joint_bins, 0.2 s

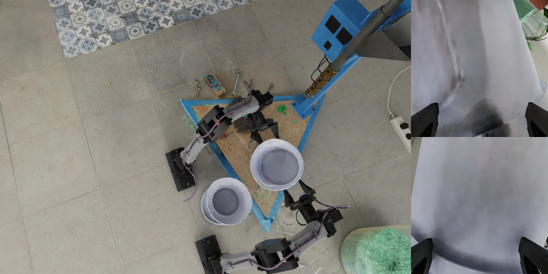R joints 3 130 106 -68 -80 49, 424 -41 187, -6 98 -18, -77 -16 -62, 73. L joints 15 124 100 -77 71 -39, 418 177 183, 18 -93 -33, 79 -6 61, 72. Camera 42 10 1262, 10 26 -96, 94 -35 0

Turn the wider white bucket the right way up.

128 128 127 124 128 151 203 127 126 129 125 121 100 204
